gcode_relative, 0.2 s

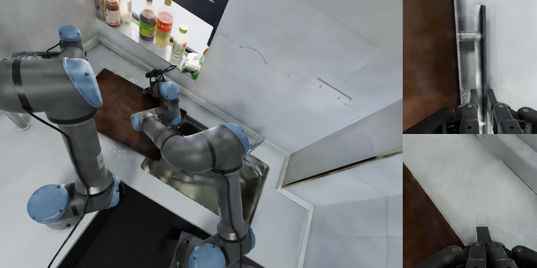R 683 234 217, 42 45 -78, 74 -68 1, 0. L 554 526 211, -1 0 -100, 10 99 0, 13. Camera 4 0 1210, 48 -11 -87, 31 -91 28

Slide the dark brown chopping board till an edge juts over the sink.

T1 G91 G1 X-6.8 Y-13.5 Z-0.1 A-0.2 B0.4 C0.5 S0.2
T2 G91 G1 X13.1 Y-4.3 Z0.4 A0.1 B-0.3 C-3.2 S0.2
